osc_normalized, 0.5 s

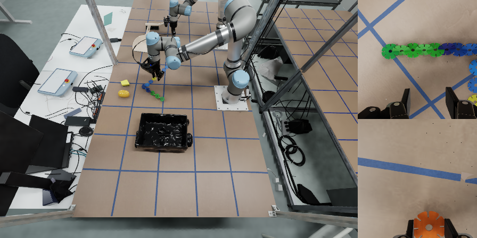R 493 -364 41, 0 0 -100, 17 -99 0, 38. L 596 333 175, 0 0 -100, 82 -57 0, 44. Camera 460 1130 1018, -3 -48 -88, -100 -1 5

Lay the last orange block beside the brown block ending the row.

[0.001, 0.002, -0.004, 0.000, 0.000, 0.000, 0.19, 0.000, 0.000, 0.000, 0.000, 0.000, 0.000, 0.00]
